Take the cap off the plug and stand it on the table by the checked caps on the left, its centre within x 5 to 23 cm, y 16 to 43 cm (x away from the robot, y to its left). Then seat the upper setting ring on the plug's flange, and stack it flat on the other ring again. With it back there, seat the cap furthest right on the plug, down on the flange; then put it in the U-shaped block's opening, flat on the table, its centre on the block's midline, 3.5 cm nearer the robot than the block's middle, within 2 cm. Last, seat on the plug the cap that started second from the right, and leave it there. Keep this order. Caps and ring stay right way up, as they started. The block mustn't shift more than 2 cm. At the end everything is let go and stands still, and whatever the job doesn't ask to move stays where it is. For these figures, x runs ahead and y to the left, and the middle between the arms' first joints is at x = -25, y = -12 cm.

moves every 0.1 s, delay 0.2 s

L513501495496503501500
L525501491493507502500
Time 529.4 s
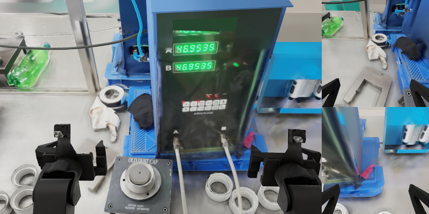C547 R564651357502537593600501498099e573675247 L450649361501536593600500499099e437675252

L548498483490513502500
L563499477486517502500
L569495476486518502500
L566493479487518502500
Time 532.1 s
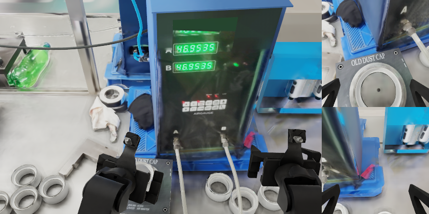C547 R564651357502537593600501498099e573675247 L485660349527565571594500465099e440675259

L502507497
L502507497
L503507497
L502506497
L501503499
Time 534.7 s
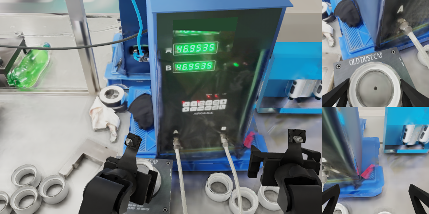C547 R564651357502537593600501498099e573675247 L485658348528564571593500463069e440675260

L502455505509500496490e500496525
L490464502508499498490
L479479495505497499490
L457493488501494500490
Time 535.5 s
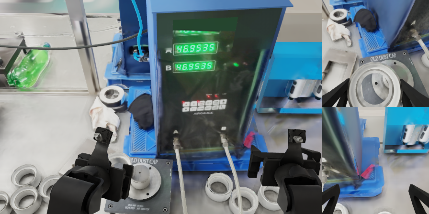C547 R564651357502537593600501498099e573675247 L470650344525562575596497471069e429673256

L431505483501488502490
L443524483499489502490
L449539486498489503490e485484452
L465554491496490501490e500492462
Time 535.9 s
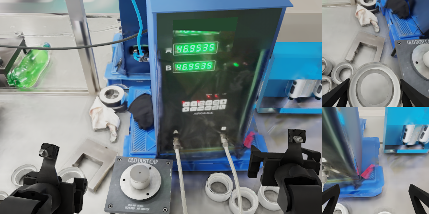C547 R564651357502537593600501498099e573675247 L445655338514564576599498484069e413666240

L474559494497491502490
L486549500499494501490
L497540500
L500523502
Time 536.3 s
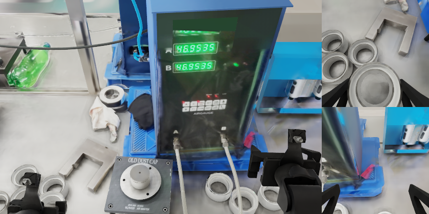C547 R564651357502537593600501498099e573675247 L431679334502568574600500497069e412663225

L501514502
L502503503
L502499502
L502498502
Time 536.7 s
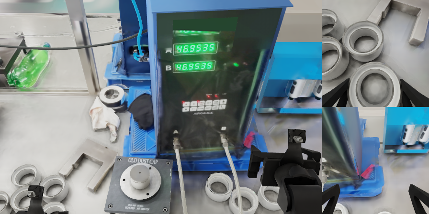C547 R564651357502537593600501498099e573675247 L430686334501568574600500498069e414663222

L502498502
L502497502
L502498502
L502498502
L502498502
L501498501
L501498501
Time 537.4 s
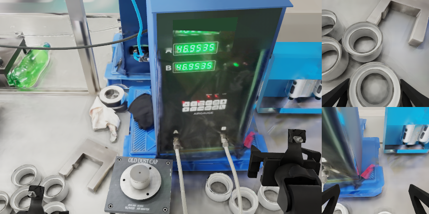C547 R564651357502537593600501498099e573675247 L431687334501567574600500498069e414663223

hold
L501498501
hold
L500498501
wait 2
L500499501500500500518
L500499501500500500518
L500499501501500500517
L500501498
L499503497
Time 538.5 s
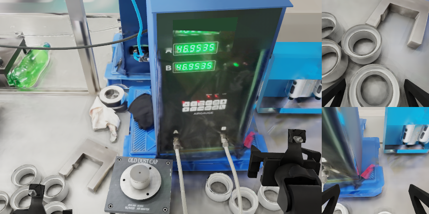C547 R564651357502537593600501498099e573675247 L431686335501566575600500498084e414664223

L499503498
L499502498
L499491498
L499480498
L500460506502502500500
L501447513503504500500
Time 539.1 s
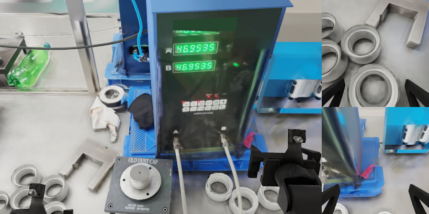C547 R564651357502537593600501498099e573675247 L431685334502568574600500498085e414664224

L499447540506505502500
L502457559507505501500
L506479570504505500505
L508497570501505500505
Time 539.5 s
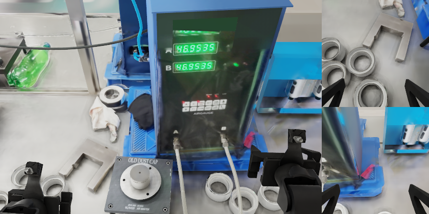C547 R564651357502537593600501498099e573675247 L434666345507565576600499492085e411664238

L506505569500505500500
L506505570500504499500
L507505570499504499500
L509506570499504499500
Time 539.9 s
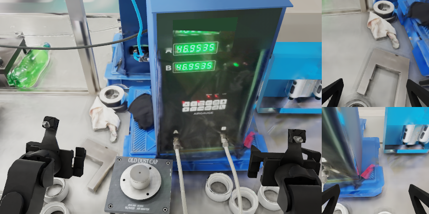C547 R564651357502537593600501498099e573675247 L438664369512562578599500484089e411664262

L512509570499504499505
L511512569499504499505
L513518568498504499500
L512522566498503499500
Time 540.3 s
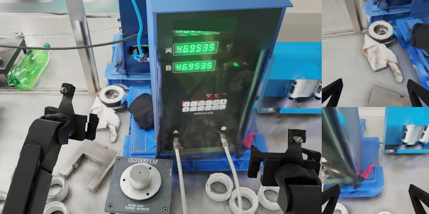C547 R564651357502537593600501498099e573675247 L443663396518559579597501477092e415658286

L512527561497503499500
L512530555497503500500
L507528539496501501500
L504524525495500500500
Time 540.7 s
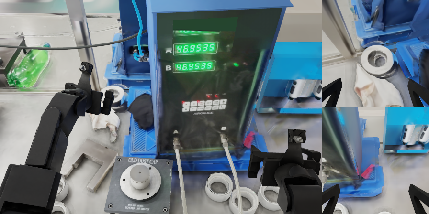C547 R564651357502537593600501498099e573675247 L451668425525555579595501469094e422645309

L500516511497500500500
L497514501496499501500
L497505499
L499502500
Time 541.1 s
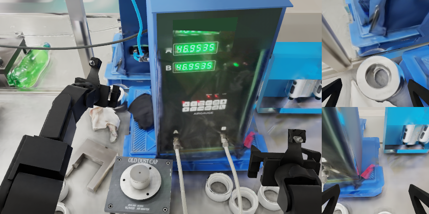C547 R564651357502537593600501498099e573675247 L453673431525558577595500469094e427636318

hold
L499502500
hold
hold
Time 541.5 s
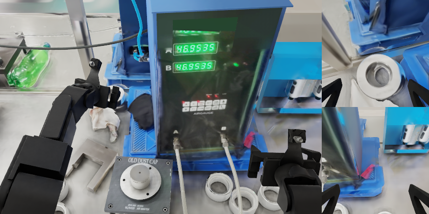C547 R564651357502537593600501498099e573675247 L453674431525559577595500469094e427636318

hold
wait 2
L503509500500499500500
L505519499500498500500
L508527498499498499500
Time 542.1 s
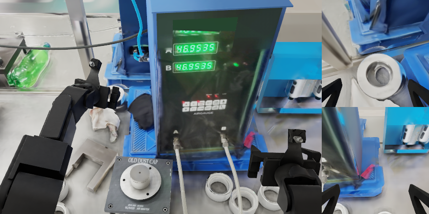C547 R564651357502537593600501498099e573675247 L452674431524559577595500470094e427636318

L509529499499498499500
L505523503
L504512509
L501501509
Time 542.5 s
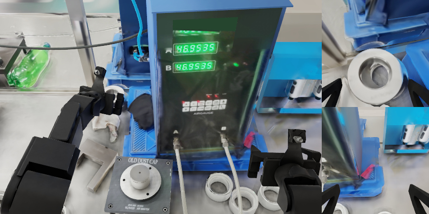C547 R564651357502537593600501498099e573675247 L455682432523558578596500472094e430636320

L500500503
L499504498
L499508496
L499507496499500500460
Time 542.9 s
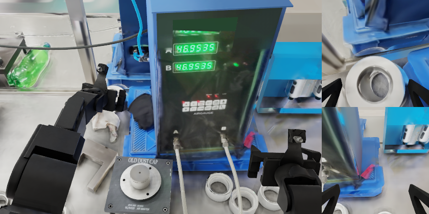C547 R564651357502537593600501498099e573675247 L456681435522557579596500473094e433630325

L499507496499500500460
L499506497499500500460
L499506497499500500460
L499506497499500500460
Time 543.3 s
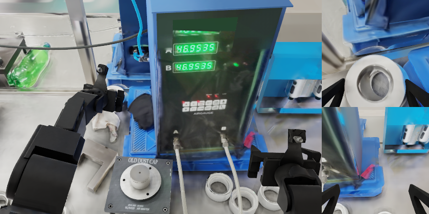C547 R564651357502537593600501498099e573675247 L456682435522558579596500473084e433630324

L499505497
L499505497
L499505497
L499505498
L499505498
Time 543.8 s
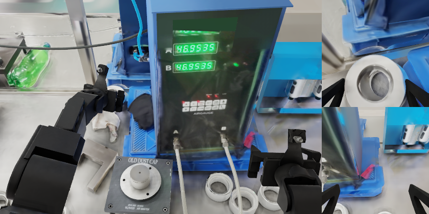C547 R564651357502537593600501498099e573675247 L456682435522558579596500472084e433631324

L498505498
L498505498
L498505498
L498505498
L498505498
L498505498
L498505498
L498504498
L498505498499499500514
L498504498499500500508
L499504498499500500507
L500492504
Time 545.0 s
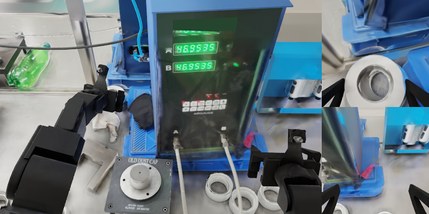C547 R564651357502537593600501498099e573675247 L456683434523558578596500472087e433631324

L500500500500500500500
L500500500
hold
hold
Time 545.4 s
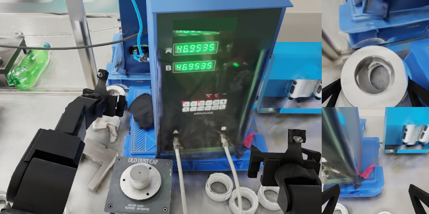C547 R564651357502537593600501498099e573675247 L456685433523559577596499472091e433632324

L500497501
L500495502
L500495502
L500495502
L500495502501500500460
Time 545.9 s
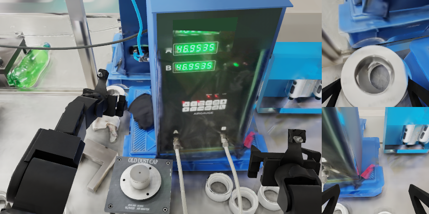C547 R564651357502537593600501498099e573675247 L456685433522560577596500472091e433632324

L500495503501500500460
L500495503501500499460
L500495503501500500460
L499496503501500500460
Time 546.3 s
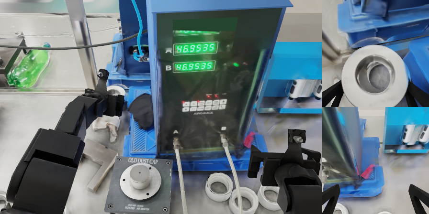C547 R564651357502537593600501498099e573675247 L456685433523560577596500472080e433632324

L499495503
L499496503
L500496502
L500496502
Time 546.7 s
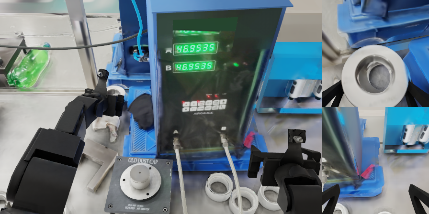C547 R564651357502537593600501498099e573675247 L456685433523560577596499472080e433631324

L500496502
L501496502
L500496502
L500496502
L501496502
L501497501
L500498501
L500497501
L501497501
L501498501
L501497502
hold
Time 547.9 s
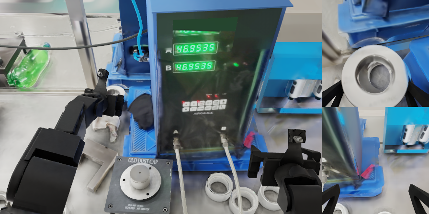C547 R564651357502537593600501498099e573675247 L456685433523560576596499472080e433631324

hold
L500489504
L499479508
L499468511
L499457514503500499490
L497438512506500498490
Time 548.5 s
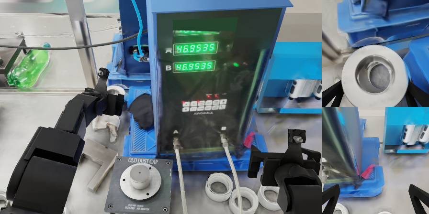C547 R564651357502537593600501498099e573675247 L456685433522563574596500471080e433631324

L496421511509500497490
L497413503512501497490
L500414494512501497490
L505427472513502497490
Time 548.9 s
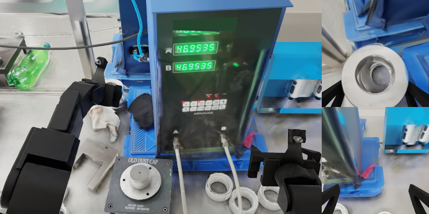C547 R564651357502537593600501498099e573675247 L455673432522566572596500471080e430635320

L507441453512503497490
L508456436511503497490
L508462428511503497490
L510461425511503497490
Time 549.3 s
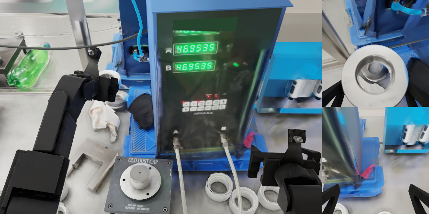C547 R564651357502537593600501498099e573675247 L456658418524562575595499470080e425646309

L510459423512503498490
L514461423512503498490
L516465425511502498490
L525470430510502498490
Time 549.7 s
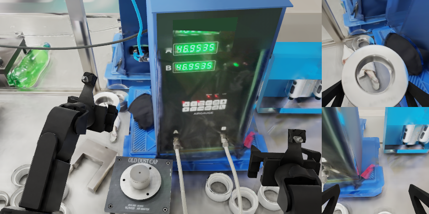C547 R564651357502537593600501498099e573675247 L458655390527559576595498468080e421661287

L530473434510502498490
L543478438510504497490
L553483440509504497490
L552490448507505496490e537516459
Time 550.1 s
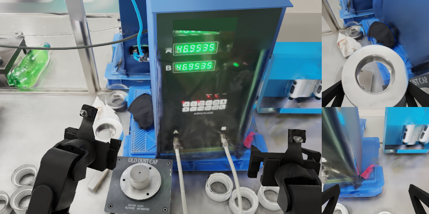C547 R564651357502537593600501498099e573675247 L465652363527554580595500468080e423669266

L546493455507505495490
L526500474506502496490
L514507487504502497490
L505502498504501498490
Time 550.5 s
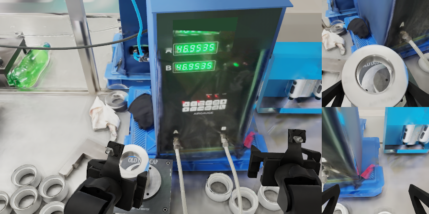C547 R564651357502537593600501498099e573675247 L480654344531550581593501465080e433674249

L503497500
L503492501
L503490501503501499490
L503490501503501499490
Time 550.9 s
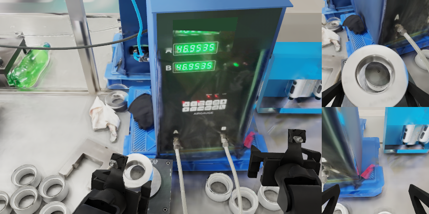C547 R564651357502537593600501498099e573675247 L482657342531548582593499464080e434675244

L503490501503501499490
L503490501503501499490
L502490501
L501492501
L501495501
hold
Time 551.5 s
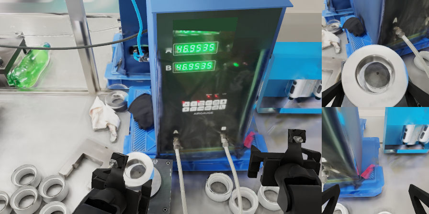C547 R564651357502537593600501498099e573675247 L482656342532547583593500464080e434675244

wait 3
L501504500
L503508500
L502511499
L501516498
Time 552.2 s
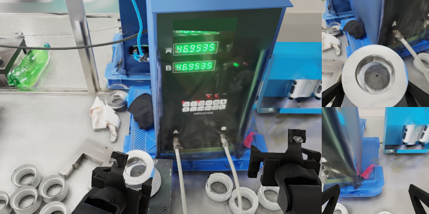C547 R564651357502537593600501498099e573675247 L483654343533545583593500464080e434675244

L500515498497499501490
L500514499
L500512500497499501490
L501511501496499501490
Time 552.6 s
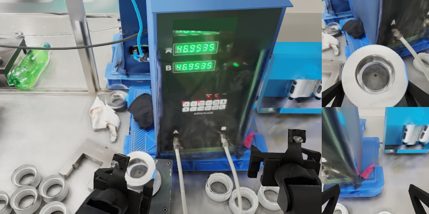C547 R564651357502537593600501498099e573675247 L483656343533545583593500463080e434675244

L501511501495500501490
L501509503495500501490
L500507504493499502490
L501508503491499503490
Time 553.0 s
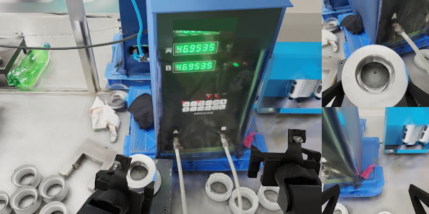C547 R564651357502537593600501498099e573675247 L483659343532549581593500463080e435675245

L501512502492500502490
L501514501493500502490
L500516500493499502490
L499518500494499502490
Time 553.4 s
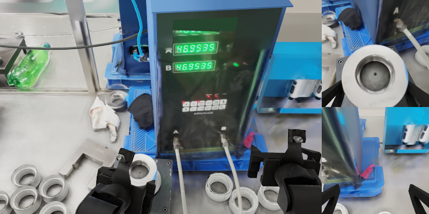C547 R564651357502537593600501498099e573675247 L484660344531556577593500463080e436675248

L500519499496499501490
L500519499
L499518497
L499518497
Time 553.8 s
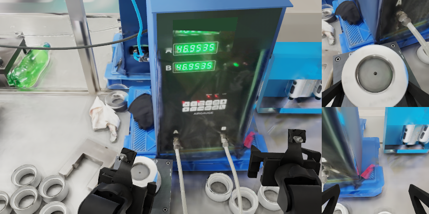C547 R564651357502537593600501498099e573675247 L484663344530559575593500463080e436675249

L498513498
L498510498
L498507498498500501519
L498504498498500501519
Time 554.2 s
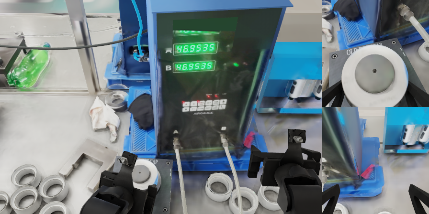C547 R564651357502537593600501498099e573675247 L484666344530559575593499464080e436675248

L499503500498500501518
L499508502497499501500
L499513500496499501500
L499516498495499501500
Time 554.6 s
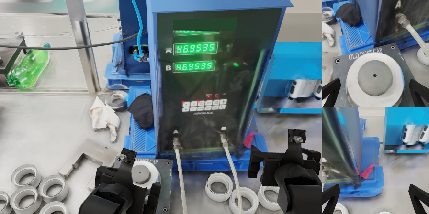C547 R564651357502537593600501498099e573675247 L484662345530557577593500463098e436675249

L499517497495500501500
L499517497495500502500
L498517497494499502500
L499517497495499501500
L500514498496500501500
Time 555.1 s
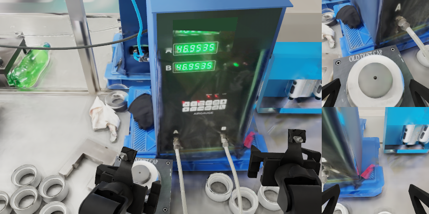C547 R564651357502537593600501498099e573675247 L484662345530557576593500463098e436675250

L499510498497500501500
L499506498
L500504498
L500503499
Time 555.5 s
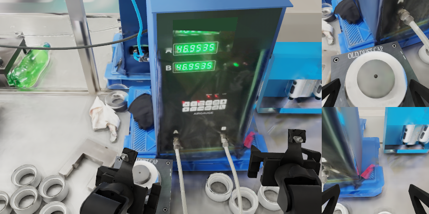C547 R564651357502537593600501498099e573675247 L484664345530559575593500463098e436675250

L500502499
hold
hold
hold
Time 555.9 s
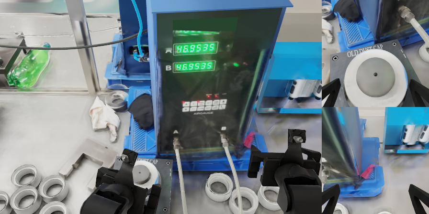C547 R564651357502537593600501498099e573675247 L484665345529560574593500463098e436675249

hold
L500500500500500500460
L500500500500500500460
L500500500500500500460
L500500500500500500460
L500500500500500500460
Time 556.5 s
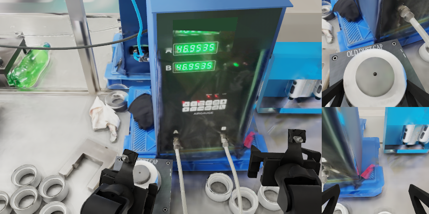C547 R564651357502537593600501498099e573675247 L484665345530560574593500463082e436675249

L500500500500500500460
L500497501502500499490
L501494502504500498490
L501490504504500498490
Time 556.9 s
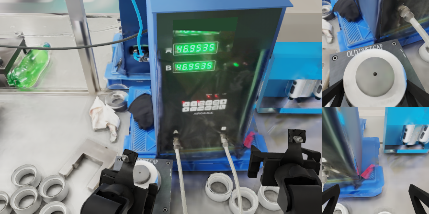C547 R564651357502537593600501498099e573675247 L484665345530560574593500463082e436675249

L501486505504500499490
L501481505504500499490
L501475505505500498490
L501468505508500497490
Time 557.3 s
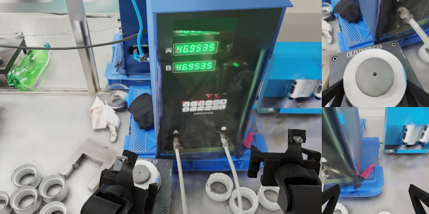C547 R564651357502537593600501498099e573675247 L484665345530559575593499463082e436675248

L501461505510500497490
L501454506512500496490
L501451506512500496490
L501450505510500497490
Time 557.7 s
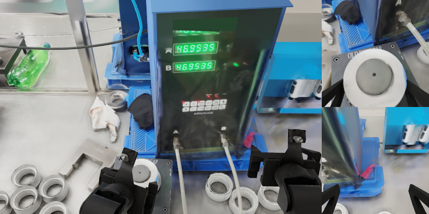C547 R564651357502537593600501498099e573675247 L484662344530558576593499464082e437675250

L502449505509500497490
L493457514509500497490
L485469522508500497490
L466480536505498500490
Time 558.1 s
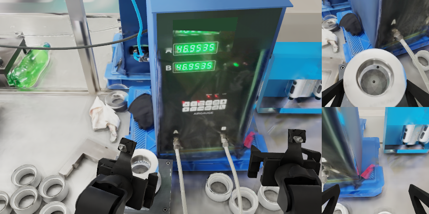C547 R564651357502537593600501498099e573675247 L485652345531555577593499463082e437675255

L452486548503497502490
L447488559503497502490
L450490563503497501490
R507502496498495499500 L455497565502496502490
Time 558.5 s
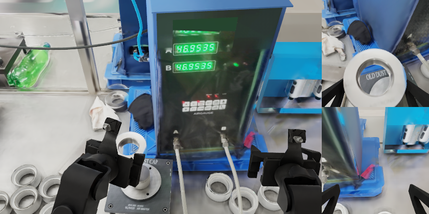C547 R564651357502537593600501498099e574675247 L474650360533554577593497462082e430671267

R514504492495489498500 L459501566501496501490
R535508485492483493500 L467505567500497500490
R546511480490479490500 L470506569
R552517479488477488500 L474508570501498501490
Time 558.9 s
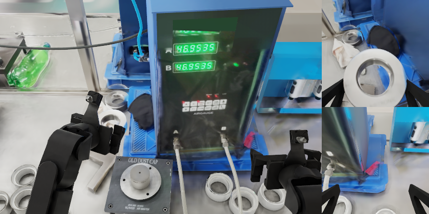C547 R564651355488541591599503512099e582672246 L463655381530557576593499464082e423665279

R549523480486476490500 L477511569500498501490
R545531485486477489493 L482513569500498501490
R540537487485477490493 L486515568500497501490
R530542491485477492494 L496517562499498500490
